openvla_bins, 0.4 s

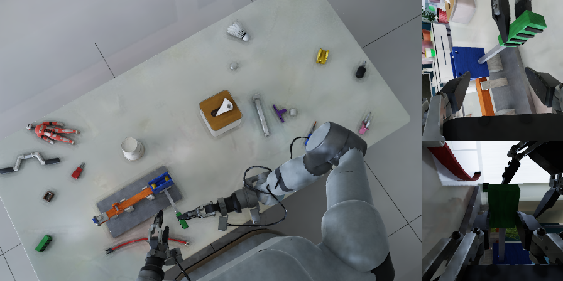R -95 244 1265, -97 25 -6, -1 -26 -96, 32. L -146 246 1234, 9 -66 74, 16 75 65, 71. Camera 1365, 0 -24 -97

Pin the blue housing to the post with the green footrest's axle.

124 121 130 128 128 128 0 128 128 128 128 128 128 178
